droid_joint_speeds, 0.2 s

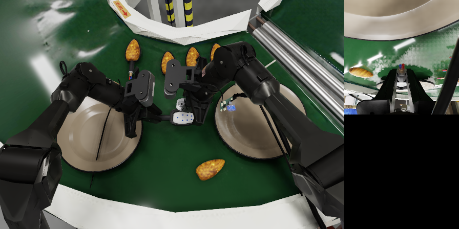R joints 34 129 -122 20 69 -59, 410 50 110, 10 46 -88, -99 6 -8, 32. L joints -6 117 -86 -43 67 105, 397 124 57, 0 -64 -77, 100 -1 1, 14. Camera -12 -6 856, 46 10 -88, 4 -99 -10

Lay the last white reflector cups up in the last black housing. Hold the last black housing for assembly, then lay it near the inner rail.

[0.00, 0.00, 0.00, 0.00, 0.00, 0.00, 0.75, 0.00, 0.00, 0.01, -0.01, -0.01, -0.01, 1.00]
